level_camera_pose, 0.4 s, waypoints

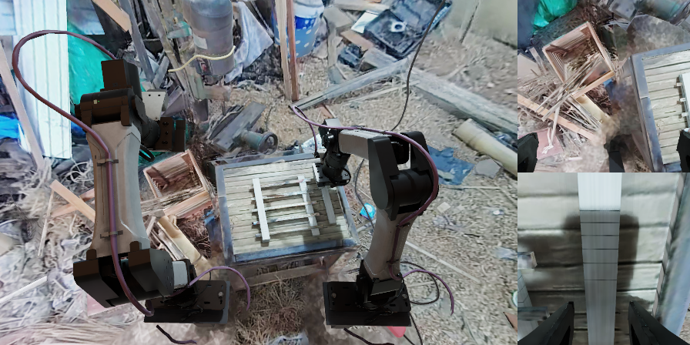R 204 845 482, -3 100 2, 99 2 13, 35. L -227 554 434, 1 89 46, 100 0 -2, 90. Camera 869, -1 85 53, 100 1 0
R551711371497600502599502513035 L443638358501589546600500498090

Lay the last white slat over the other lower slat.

R551714370498600500599502512035
